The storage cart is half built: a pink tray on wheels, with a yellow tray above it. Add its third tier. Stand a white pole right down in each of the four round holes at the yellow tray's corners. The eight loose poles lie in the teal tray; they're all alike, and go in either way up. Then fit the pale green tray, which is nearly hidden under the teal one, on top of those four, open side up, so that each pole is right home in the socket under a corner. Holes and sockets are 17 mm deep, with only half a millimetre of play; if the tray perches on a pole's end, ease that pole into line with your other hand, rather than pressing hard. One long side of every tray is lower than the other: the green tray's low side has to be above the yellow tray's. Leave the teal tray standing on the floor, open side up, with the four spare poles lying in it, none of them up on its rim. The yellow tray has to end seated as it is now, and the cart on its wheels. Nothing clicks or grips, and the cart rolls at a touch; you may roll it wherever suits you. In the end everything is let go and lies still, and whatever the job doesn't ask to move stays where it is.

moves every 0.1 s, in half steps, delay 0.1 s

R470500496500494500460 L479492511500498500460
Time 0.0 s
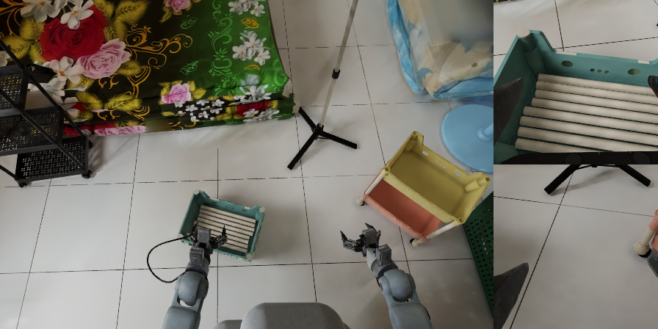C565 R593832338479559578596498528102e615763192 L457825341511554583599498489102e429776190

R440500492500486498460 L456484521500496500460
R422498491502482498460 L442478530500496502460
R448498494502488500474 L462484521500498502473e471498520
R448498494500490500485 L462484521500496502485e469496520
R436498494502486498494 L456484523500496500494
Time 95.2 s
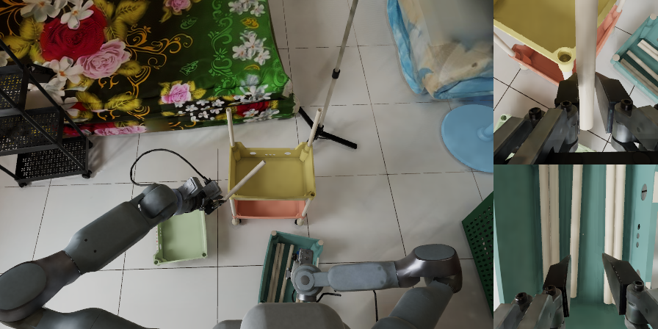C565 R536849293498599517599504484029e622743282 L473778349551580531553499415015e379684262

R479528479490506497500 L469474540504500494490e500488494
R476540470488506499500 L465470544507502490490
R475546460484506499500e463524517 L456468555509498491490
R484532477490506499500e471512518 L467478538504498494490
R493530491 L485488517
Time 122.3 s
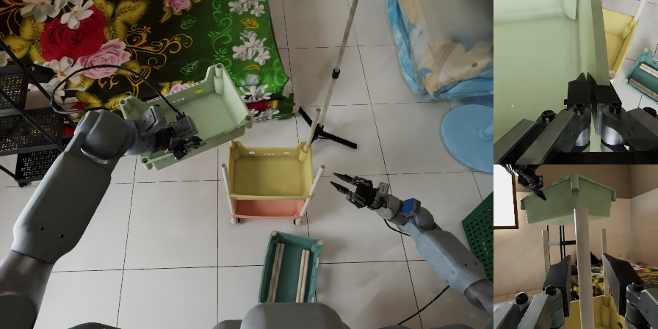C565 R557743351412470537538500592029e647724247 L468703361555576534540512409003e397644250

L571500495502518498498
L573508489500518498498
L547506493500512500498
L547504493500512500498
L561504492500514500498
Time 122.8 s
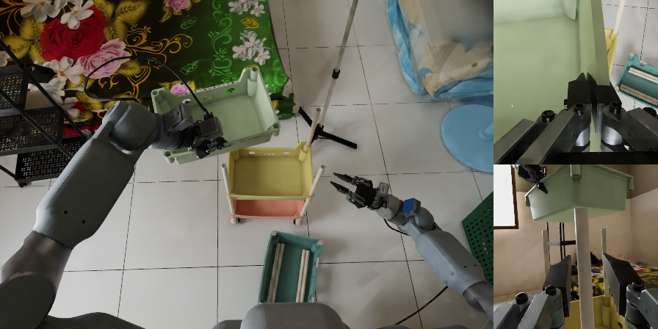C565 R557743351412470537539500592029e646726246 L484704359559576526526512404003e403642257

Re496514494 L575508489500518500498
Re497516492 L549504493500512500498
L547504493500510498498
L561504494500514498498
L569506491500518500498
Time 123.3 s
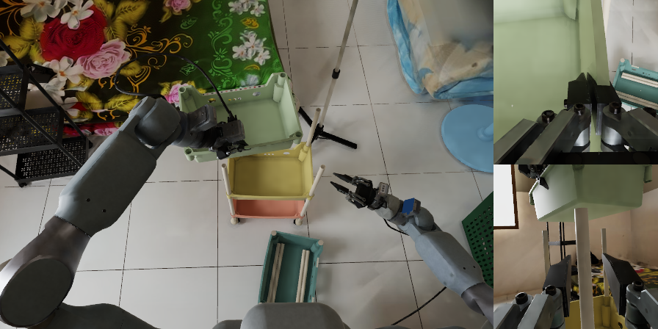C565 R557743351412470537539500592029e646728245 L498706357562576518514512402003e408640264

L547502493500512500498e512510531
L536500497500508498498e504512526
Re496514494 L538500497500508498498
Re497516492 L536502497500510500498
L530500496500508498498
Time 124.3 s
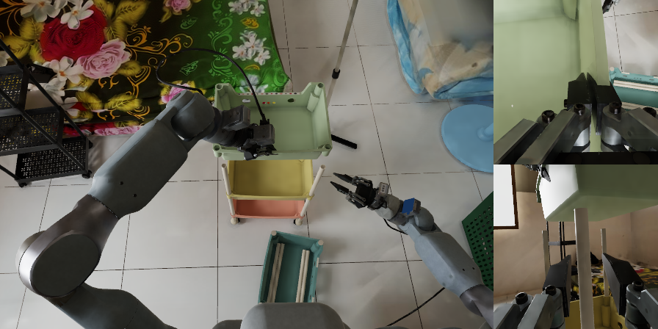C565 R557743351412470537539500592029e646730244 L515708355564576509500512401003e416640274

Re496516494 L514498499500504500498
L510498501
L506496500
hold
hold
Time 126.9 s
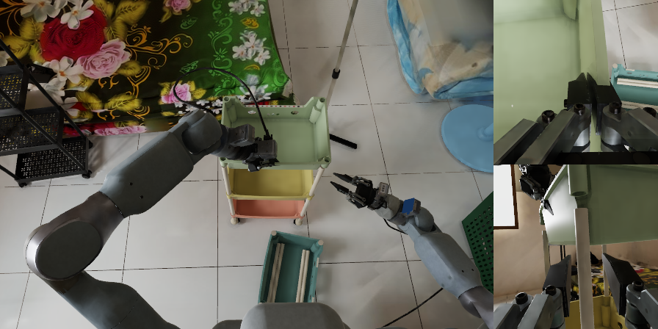C565 R557743351412470537539500592029e645732243 L517725354564576509497514401003e414647280

L496504500
L496504500
L498504500
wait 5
R486500503 L500504502500500502498
R472500506 L500506502
R480498505 L500504502
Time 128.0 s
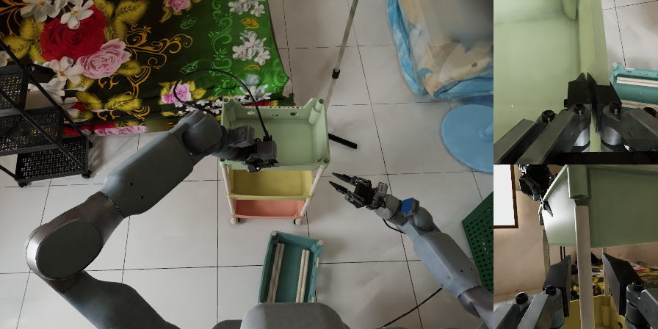C565 R555743352412470537539499592029e645733243 L517726354564577509497514401003e414647280

R484498505 L500504502502498502498
R481500509e492522503 L500506502
R479498507e490526503 L500506498
R492496505
R494498506 L502500500500500502498
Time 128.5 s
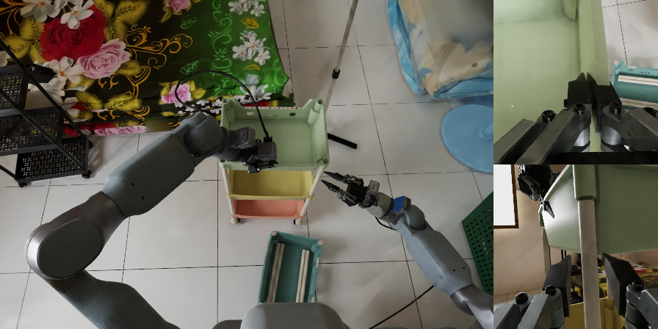C565 R550743353412470536538500592029e643736244 L517728355563577510498514401003e414647280

R489500507 L502502500
R485498507 L500502502502500502498
R485498507 L500502502
R488500505
R494500504e494516500
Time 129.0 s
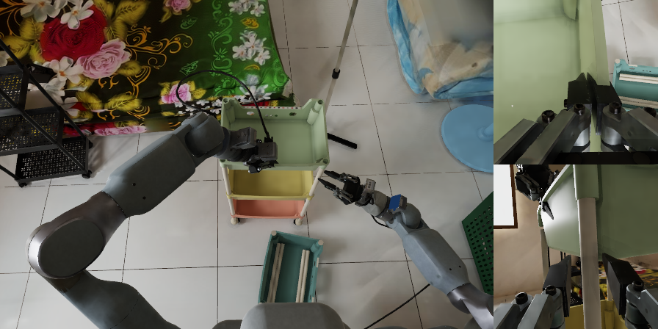C565 R548743354412470537538499592029e642738245 L517728355562578510498515401003e414647280

Re494514498
hold
hold
hold
R500500500500500500470
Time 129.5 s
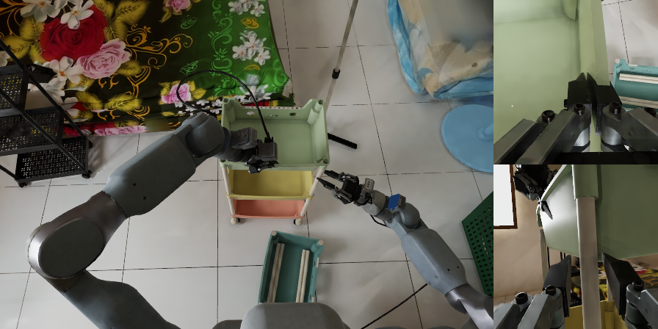C565 R547743355412470537539500592029e642740245 L517728355562578510498515401003e414647280

R502500502500500500470
R502500502500500500482
R500500502500500500486
R500500502500500500486
R502500500500500500486
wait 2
R500500500
R498500498 L500502500
R504500498
R508500499
R508500503
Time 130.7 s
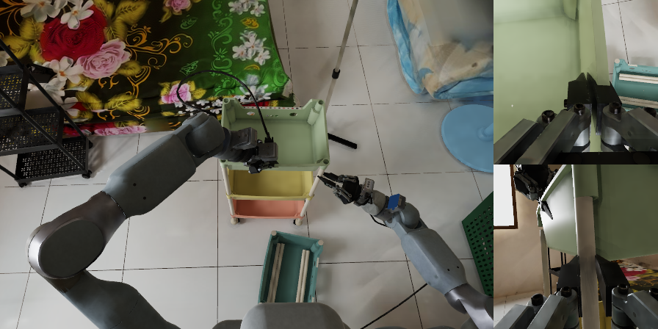C565 R547743354412469536538500592014e641740245 L517728355562578510498515401003e415647280

R510500507e494514498
R505500510e492516499 L500502502500500502498
R501500510 L500502500
R497500508
R494500504
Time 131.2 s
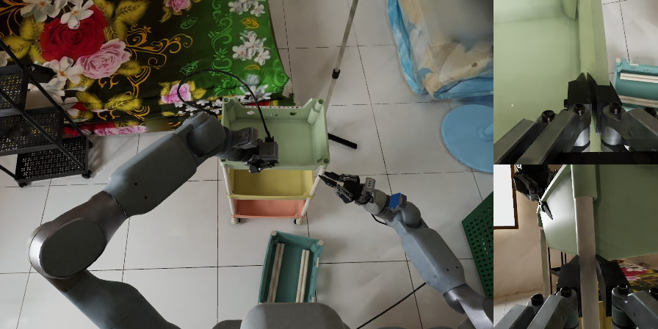C565 R548743355412469536538500593014e641742245 L517728355562578511498515401003e415646280

R496500500
R496500496
R500500494
R502500494
R504500498e496510494
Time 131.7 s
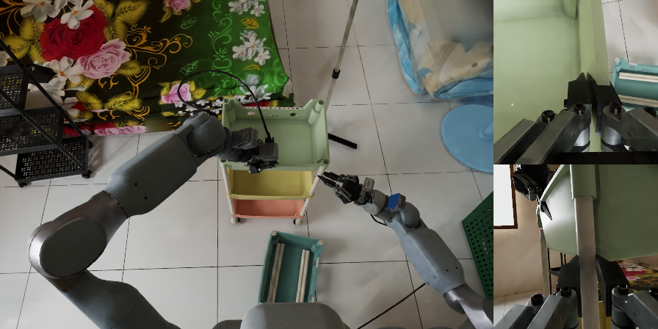C565 R547743355412469536538499592015e641742244 L517729355561578510498515401003e415646280

R506500500e494512494
R504500504
R504500506
R502500506
R500500506
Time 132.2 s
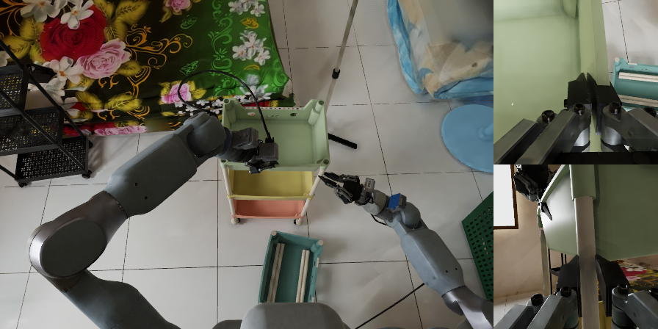C565 R548743355412469536538500592015e640744244 L517729355561578510498515401003e415646280

R498500504
hold
hold
R500500500
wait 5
R500500502 L500500500500500502498
R502500506
R503500510
R499500512
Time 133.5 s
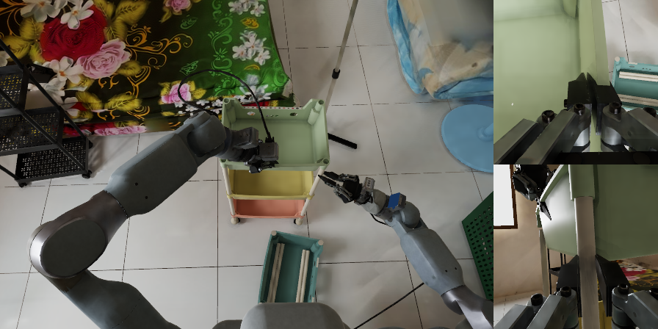C565 R547743356412469536538500592015e640744244 L517729355561579510498515401003e415646280

R495500512
R492500505
R492500501
R494500496
R495500490
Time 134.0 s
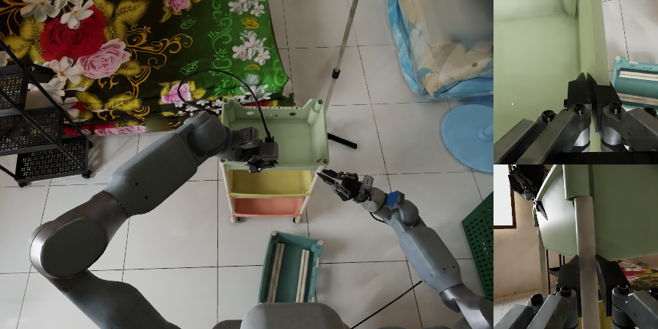C565 R547743357412470537539500592015e639745245 L517729355560579511498515401003e415646280

R499500490
R504500494e499506492
R506500498e496508494
R508500505
R504500506 L498502502
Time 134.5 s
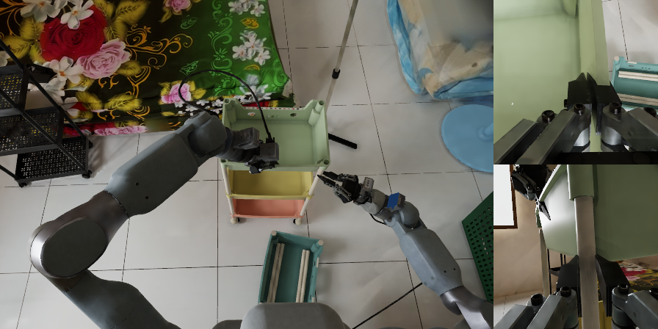C565 R547743355412470536538499592015e639745244 L517729355560579510497515401003e416646280

R501500510
R497500508
R496500506
R496500502
R496500498
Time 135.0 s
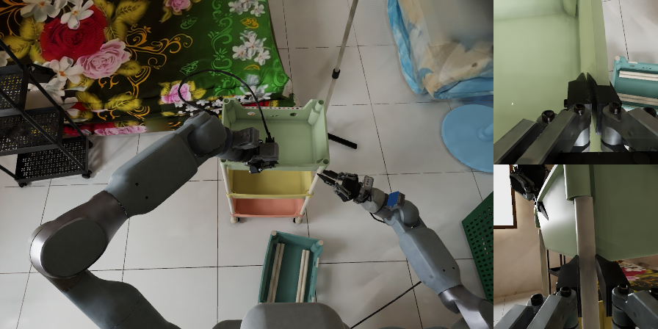C565 R547743357412469536538499592015e639746244 L517729355560579511498515401003e415646280

R498500496 L500502500502500502498
R498500494
R500500498
R502500500
hold
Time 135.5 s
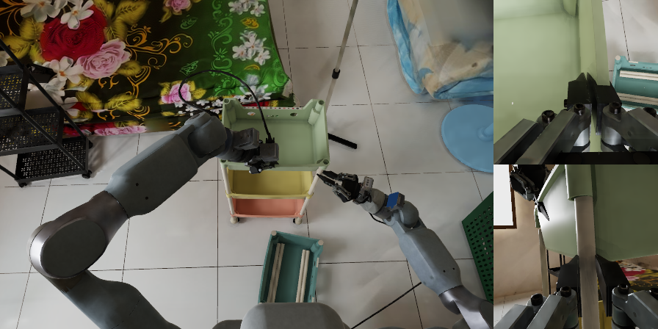C565 R547743356412469537539499592015e639746244 L517729355560579511497515401003e416646280

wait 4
R500500500
R498500496
R496500494
R499500492
R501500490
R503500492
R504500496
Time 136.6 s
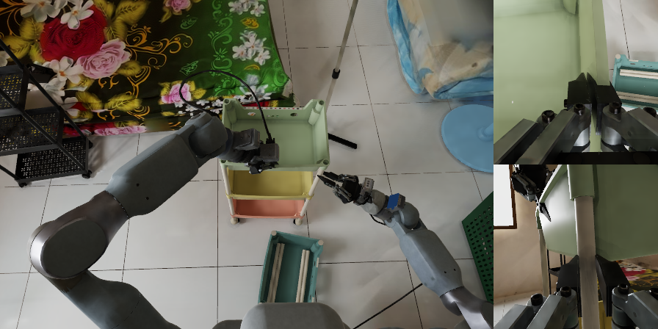C565 R547743355412469537539500592015e639745243 L517729355559580511497516401003e416646280

R504500502 L502496500
R504500504 L502496500
R502500506 L502496500
R500500506 L502496500
R498500504
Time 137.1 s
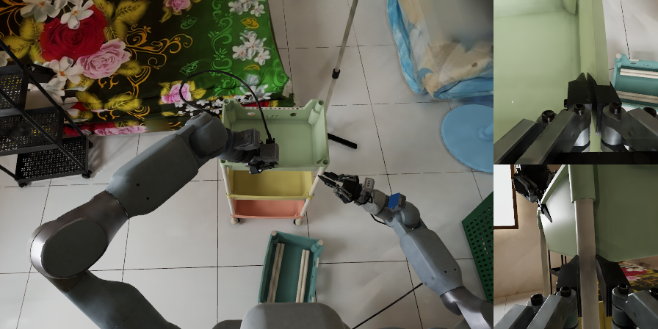C565 R547743355412469536538500592015e639745243 L517730355559580511498516401003e416646280

R496500502
R498500500
R498502498e496508494
R500502496e496508494
hold
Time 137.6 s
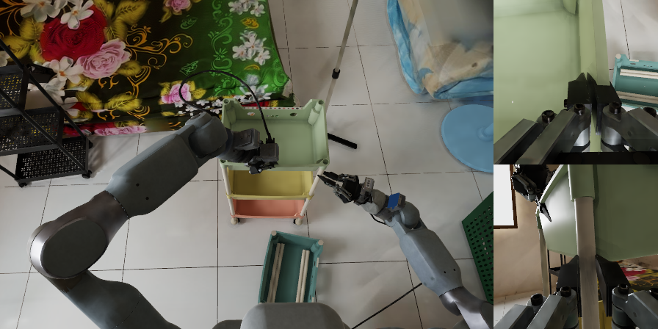C565 R547743355412469536538500592015e639746243 L517729355560580511498516401003e416646280

R500500498
R500500500
hold
R500500502
hold
R498500502
hold
hold
hold
hold
L500502500
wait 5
R500500500
R502500502
R498500502
R494500498
R496500494
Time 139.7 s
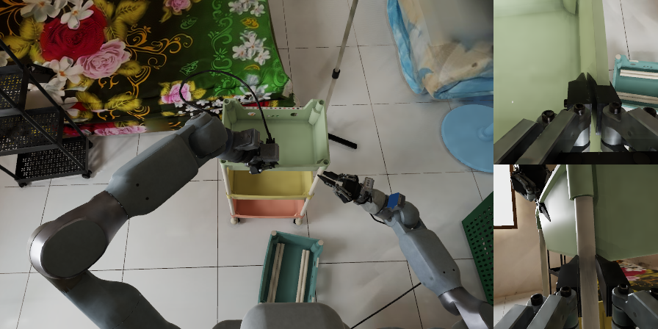C565 R547743356412469537538500592015e639747243 L517729355560579511497516401003e416646280

R499500490
R505502492 L500502500500500502498
R508500495
R510500501
R510500503
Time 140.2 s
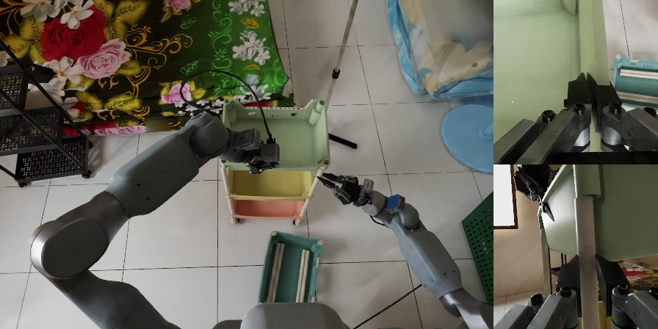C565 R547743354412469536538500592015e639746242 L517729355560580511497516401003e416646280

R508500507
R503500508
R500500506
R496500504
R496500500
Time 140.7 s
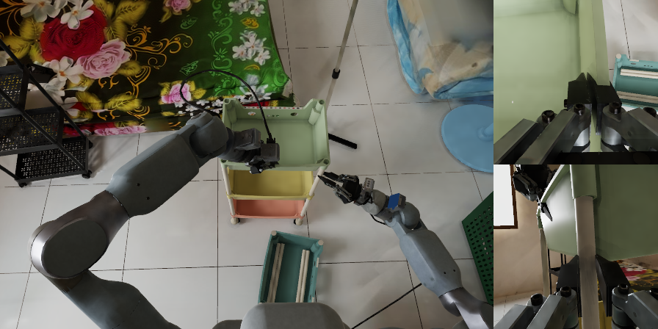C565 R547743355412469536538499592015e639746243 L517729355559580511497516401003e416645280

R496500496 L498502500
R500500494
R502500494
R504500496
R506500496
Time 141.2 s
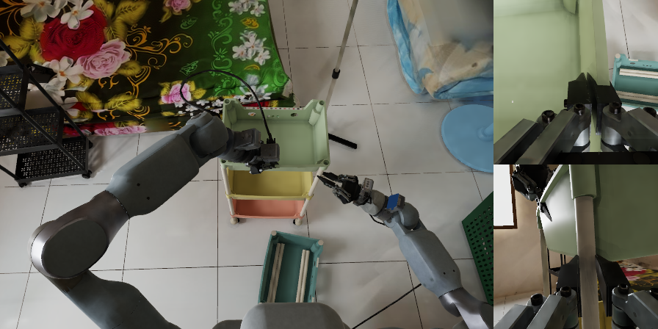C565 R547743355412469537539500592015e639746243 L517729355559580511497516401003e416645280

R506500498
R504500500 L500502502
hold
R502500500
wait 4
R498500500
R496500498
R500500496 L500502500500500502498
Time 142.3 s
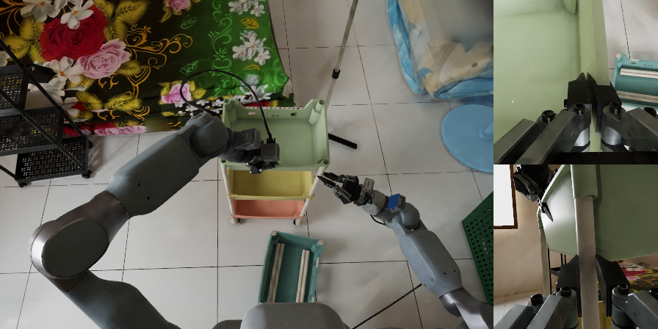C565 R547743355412470537539500592015e639746243 L517729355559580511497516401003e416645280

R505500492
R508500497
R510500503
R507500509
R503500512
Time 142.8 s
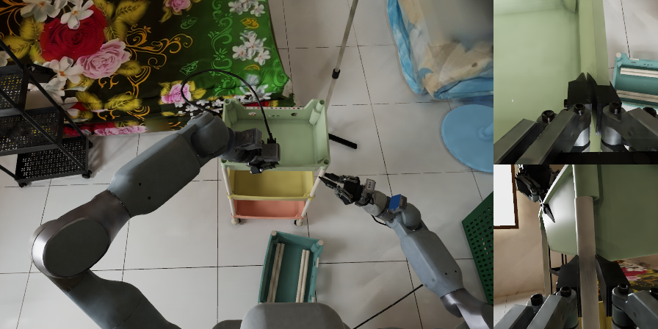C565 R548743354412469536538499592015e639746242 L517730355559580511497516401003e417645280

R497500510
R492500505
R492500499
R492500495
R497500492
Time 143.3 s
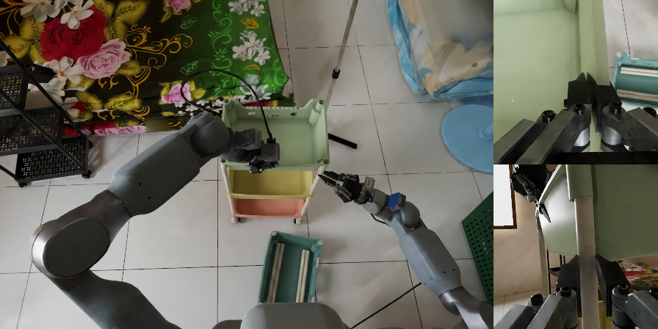C565 R547743356412469537539500592015e639746243 L517730355558580511497516401003e417645280

R499500490
R503500492
R506500496
R506500500
R506500504
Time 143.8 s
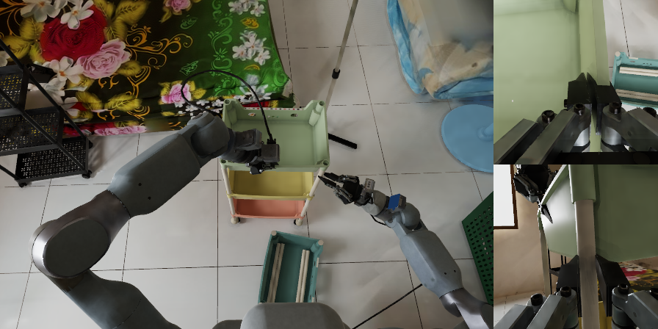C565 R547743355412469536538500592015e639746243 L517730355558581511497515401003e417645280

R502500506
R499500508
R498500504
hold
hold
